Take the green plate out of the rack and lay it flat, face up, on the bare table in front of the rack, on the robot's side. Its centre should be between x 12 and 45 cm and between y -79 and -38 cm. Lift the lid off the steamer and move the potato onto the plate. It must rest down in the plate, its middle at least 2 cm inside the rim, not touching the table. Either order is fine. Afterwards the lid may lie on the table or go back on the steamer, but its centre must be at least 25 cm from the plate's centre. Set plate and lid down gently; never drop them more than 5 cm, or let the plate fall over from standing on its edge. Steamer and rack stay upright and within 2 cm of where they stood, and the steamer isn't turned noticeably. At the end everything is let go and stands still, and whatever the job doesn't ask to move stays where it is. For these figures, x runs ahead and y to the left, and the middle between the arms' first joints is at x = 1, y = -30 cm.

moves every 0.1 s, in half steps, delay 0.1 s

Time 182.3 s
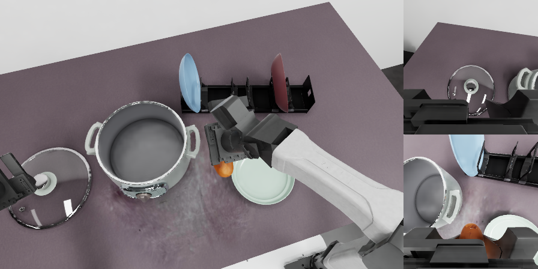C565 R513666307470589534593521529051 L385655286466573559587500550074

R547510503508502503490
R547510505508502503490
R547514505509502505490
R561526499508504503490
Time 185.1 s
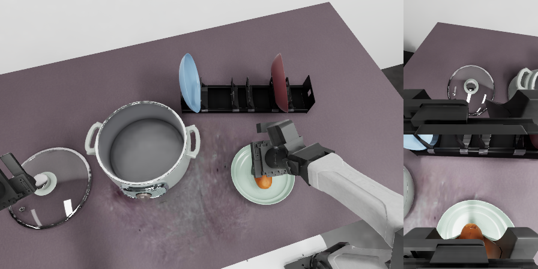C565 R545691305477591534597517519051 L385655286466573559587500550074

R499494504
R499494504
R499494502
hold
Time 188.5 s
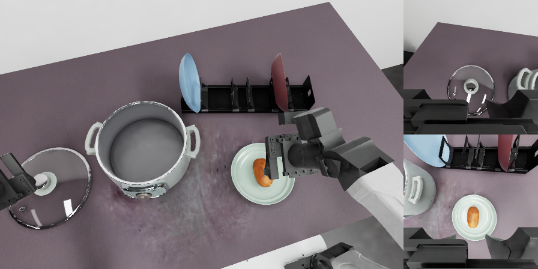C565 R550663298477590536597518519074 L385655286466573559587500550074

hold
hold
hold
hold
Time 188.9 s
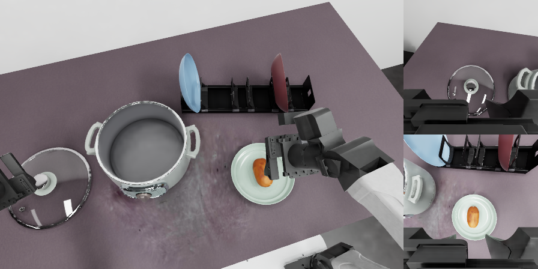C565 R550663298477590536597517519074 L385655286466573559587500550074

hold
hold
hold
hold
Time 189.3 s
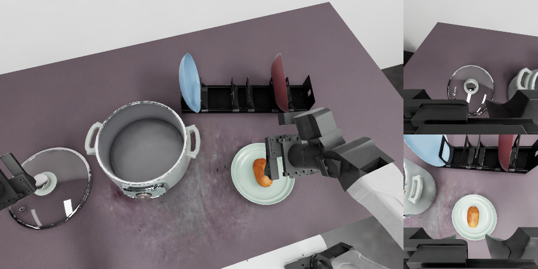C565 R550663298477590536597517519074 L385655286466573559587500550074

hold
hold
hold
hold
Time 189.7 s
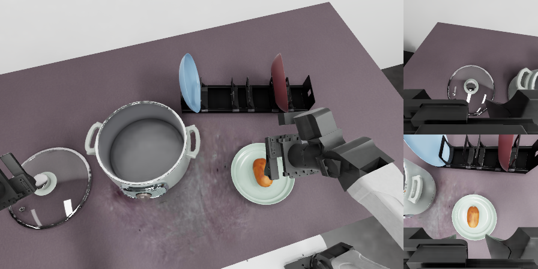C565 R550663298477590536597517519074 L385655286466573559587500550074

done
